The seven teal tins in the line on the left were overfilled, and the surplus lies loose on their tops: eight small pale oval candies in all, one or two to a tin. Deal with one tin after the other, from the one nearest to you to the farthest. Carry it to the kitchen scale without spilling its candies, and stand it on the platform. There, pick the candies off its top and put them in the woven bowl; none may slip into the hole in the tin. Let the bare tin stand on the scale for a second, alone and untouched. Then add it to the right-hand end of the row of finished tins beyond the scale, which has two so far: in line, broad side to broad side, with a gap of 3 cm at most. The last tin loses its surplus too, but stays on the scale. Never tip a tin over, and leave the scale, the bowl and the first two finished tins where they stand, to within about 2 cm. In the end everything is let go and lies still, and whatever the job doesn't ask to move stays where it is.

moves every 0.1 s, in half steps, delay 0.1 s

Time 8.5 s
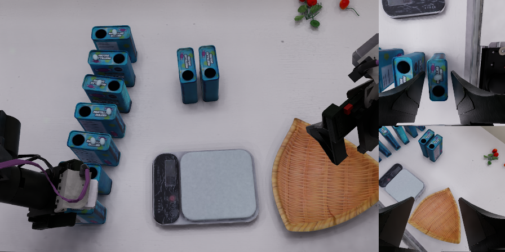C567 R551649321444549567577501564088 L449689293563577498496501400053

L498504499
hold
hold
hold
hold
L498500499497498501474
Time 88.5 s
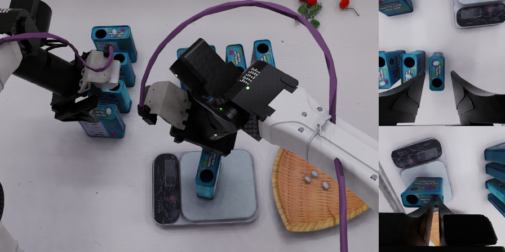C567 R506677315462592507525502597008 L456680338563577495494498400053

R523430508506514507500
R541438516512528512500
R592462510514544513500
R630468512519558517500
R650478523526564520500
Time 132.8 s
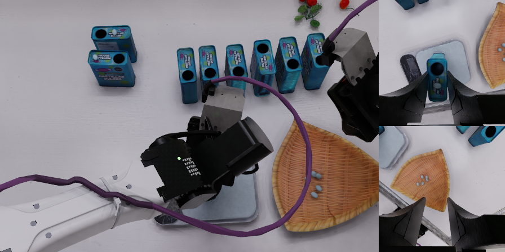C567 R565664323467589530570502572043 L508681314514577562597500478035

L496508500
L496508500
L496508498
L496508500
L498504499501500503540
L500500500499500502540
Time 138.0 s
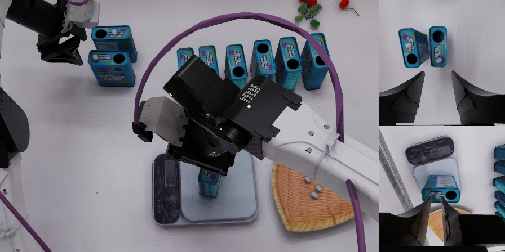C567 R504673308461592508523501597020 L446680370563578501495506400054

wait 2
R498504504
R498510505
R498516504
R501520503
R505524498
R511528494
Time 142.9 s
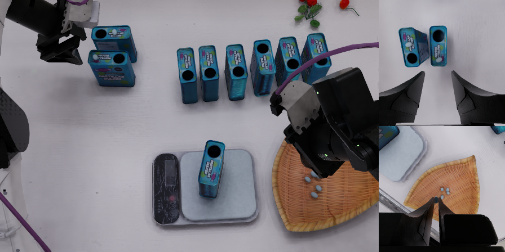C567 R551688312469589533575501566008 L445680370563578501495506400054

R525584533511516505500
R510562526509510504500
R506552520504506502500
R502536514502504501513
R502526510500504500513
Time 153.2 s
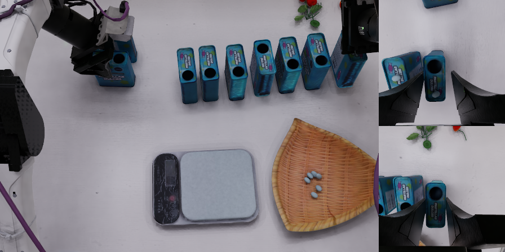C567 R579683374497579562600498507035 L458690369562578496494500400054

R481512522508494506490 L505490502
R482512521508494506490 L504502500
R483512519506494505490 L503508497
R486506516506494505490 L503504499
R490498513505496504490 L503504499
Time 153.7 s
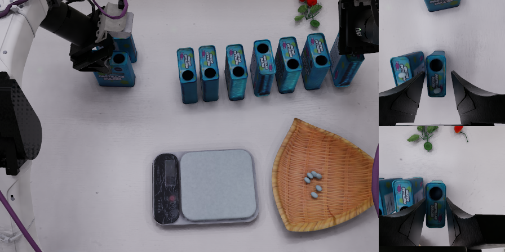C567 R578686376496578563600499508035 L459688369563578498495502400054

R494492508
R497492503
R499494502
R500496500
R502496501
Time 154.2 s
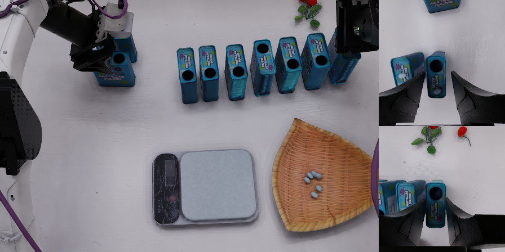C567 R577686376493576564600500510035 L459688369564577498495502400054

R502496501
R502496501
R500496500
R500496500
R500496500
R502496501
R502496501
R501502498
R502506496503500499490
R502512495
R501518492
R501522492
R501520492
R500512496502500501514
R502508496502500501508
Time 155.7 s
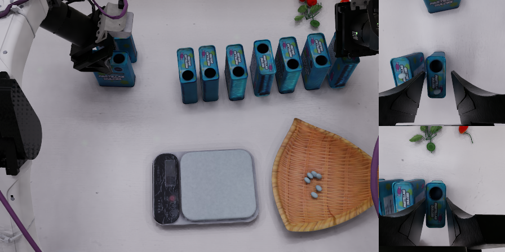C567 R577688376493576565600500510041 L459688369564577498495502400054

R501508494500500500506 L500502500499500502473
R502510490 L500502500499500502473
R503502477 L500502500499500502481
R505492469 L500502500499500502493
R507462444 L502490496499500502493
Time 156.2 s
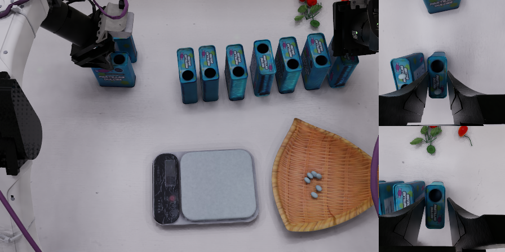C567 R577689376493576565600500510043 L459688369564577498494502400035

R510428423 L507478494499500502493
R511410411 L517454486500496500490
R512410409 L527428479502490501490
R502444398488486497500 L532416473504478502490
R494480381475472493500 L532404468508468501490
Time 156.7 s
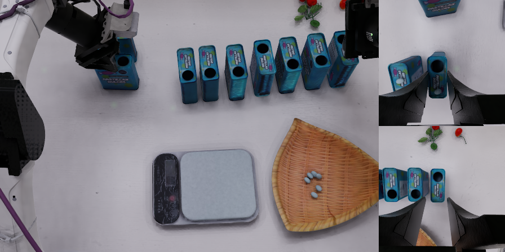C567 R577670366493572569599500510043 L463687366564577496497497400035

R476504347462446487500 L529400469513456501490
R462508319456424485500 L525402483519450502490
R453500311456414485500 L526416490519440502490
R447494314460412487500 L528426495518432504490
R455498340465424489500 L536432488516420503490
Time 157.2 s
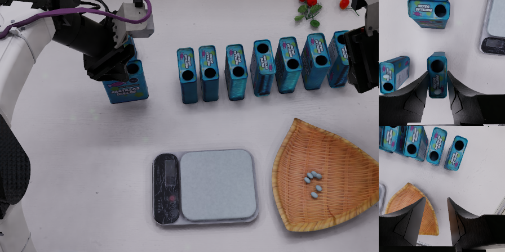C567 R571665341477582552589497546043 L470676354561579510523495403035

R462504363469434491500 L543430482519412502490
R476508397475452493500 L551430468522404501490
R484508423480466496500 L557430460522396499490
R490508448486480498500 L562440455525396498490
R495504463489488500500 L561448453523398497490
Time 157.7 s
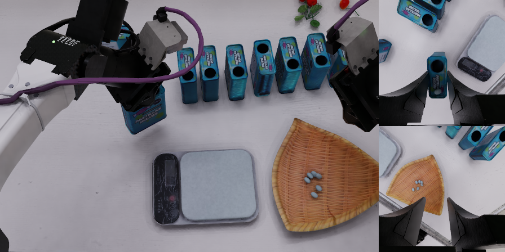C567 R566664327469588535573499568043 L483672337544583534562499422035

R498502471491492500500 L557458451524400495490
R496504474491494500500 L552460451524402495490
R497502477493494501500 L555462450527406494490
R497502477493496501500 L557460446527410494490
R497502481495496502500 L554464456525422494490
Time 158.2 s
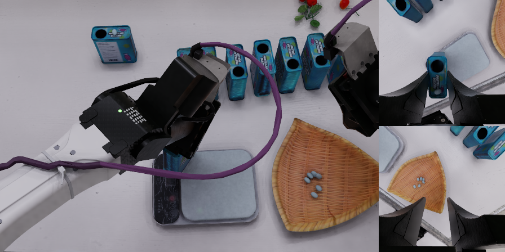C567 R566664325468589533571500570043 L499672317522583551588504453035

R498500486 L556468472526434492490
R500502491 L539488500524450491490
R500504496 L521502516521466492490
R501504498 L506504531520476494490
R501504498 L499506537521482496490
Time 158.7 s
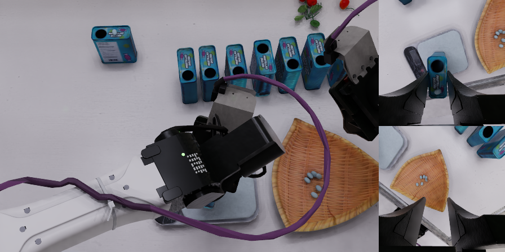C567 R565664323467589531570501571043 L508674308512582556596504473035

R503504499 L499510537521486498490
R503504499 L501510538519488496490
R502504501 L502508536519490496490
R502504501 L503506537519490496490
L505502537519492496490
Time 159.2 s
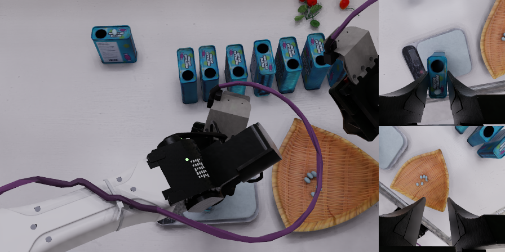C567 R565664323467589531570501571043 L507679309510582557597505475035

L502504536519492496490
L497508531516492498490
L493512525514492502490
L490512522512492503490
L489512519511494505490
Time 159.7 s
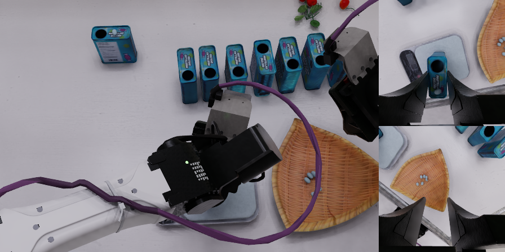C567 R565664323467589531570502571043 L509680310513579560597503476035

L487512520509492504490
L486510518508492506490
L486512518508494506490
L486510518508494506490
L486510516508494506490
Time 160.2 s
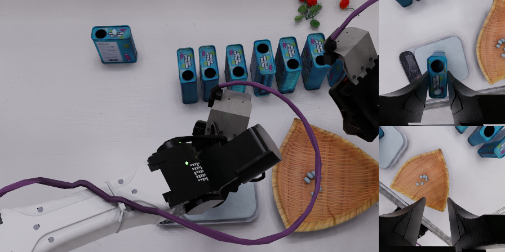C567 R565664323467589531570502571043 L509680311513578562597503476035

L486510511506496507490
L485510509503496508490
L485510509503496508490
L485510509503496508490
L485510509503496508490
L486510507503496508490
L485510509503496508490
L486510507503496508490
L486510507503496508490
L485510509503496508490
L492506503502498505540
L500502500500500500540
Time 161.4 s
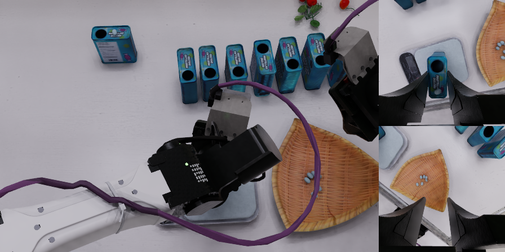C567 R565664323467589531570501571043 L509680311512577562597503477042

L502496501500500500538
L507482503502500495508
L509466500502500495505
L508452497502500495500
L506420487503500493500
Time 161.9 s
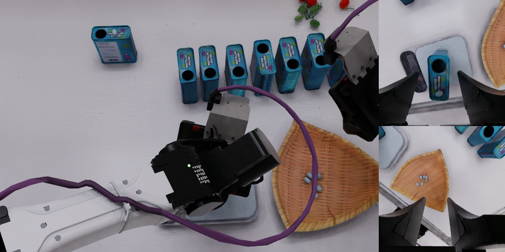C567 R565664323467589531570501571043 L507683310509579561597506477080

L508386482504500491500
L509372480507500490500
L503372477507500490500
L486394502508518492500
L475410526510538493500
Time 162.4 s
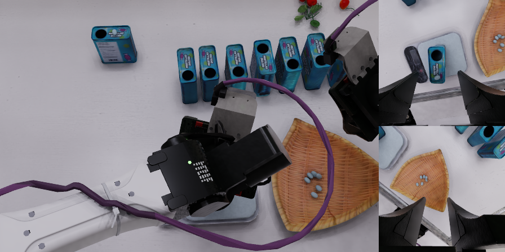C567 R565664323467589531570502571043 L509671307511579560597506475080

R489500495 L455430567513560495500
R475500491498498499500 L439446602516576494500
R441500480499490497495 L424464626518588495500
R408500470499482497495 L426468636520596494500
R371500456500472496491 L429470635521602492495
